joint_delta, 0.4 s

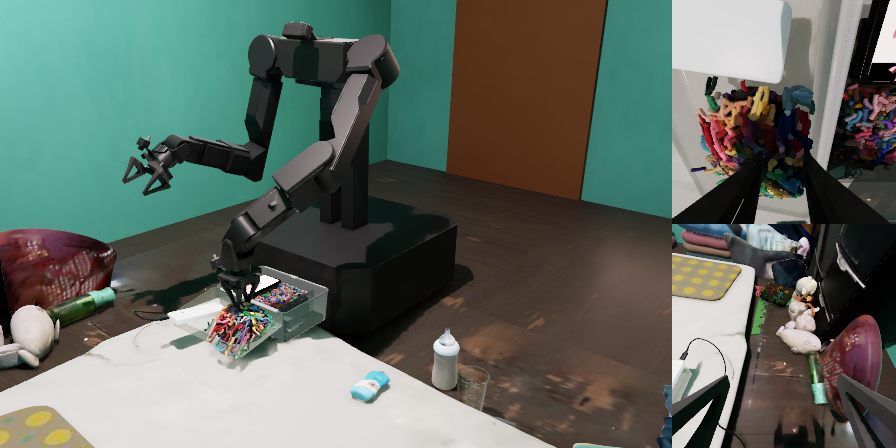R joints -9 11 -1 -102 -2 1 54, 605 -277 367, 84 -10 -54, -1 -99 16, 99. L joints 50 -10 -85 34 25 -47 -39, 574 121 111, -1 2 -100, -100 -2 1, 35. Torso joints 273. Base. Camera 1583 1299 892, -72 -61 -34, -64 77 0

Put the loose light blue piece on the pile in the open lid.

L484415554680589570333488 B500500500
